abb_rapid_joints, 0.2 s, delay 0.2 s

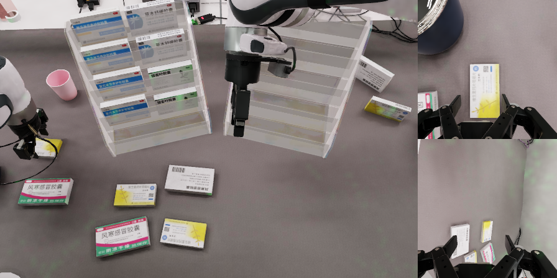R joints 17 37 32 -86 13 94 137, 347 -42 218, -64 9 -76, -76 1 64, 88. L joints -25 13 24 -150 21 161 -107, 425 543 35, 1 20 -98, 100 -9 -1, 79. Camera -23 2 799, 52 3 -86, 0 -100 -4
T_ROB_R: MoveAbsJ [16.6,37.3,31.8,-85.5,13.1,93.7,136.5], vmax, fine, tool0;
T_ROB_R: g_MoveTo 88.3;
T_ROB_L: MoveAbsJ [-25.2,13.2,24.3,-150.2,20.9,160.8,-106.7], vmax, fine, tool0;
T_ROB_L: g_MoveTo 78.6;

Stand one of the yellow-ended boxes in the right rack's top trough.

T_ROB_R: g_MoveTo 88.6;
T_ROB_L: MoveAbsJ [-24.2,17.3,23.5,-149.3,19.2,164.8,-105.8], vmax, fine, tool0;
T_ROB_L: g_MoveTo 78.4;
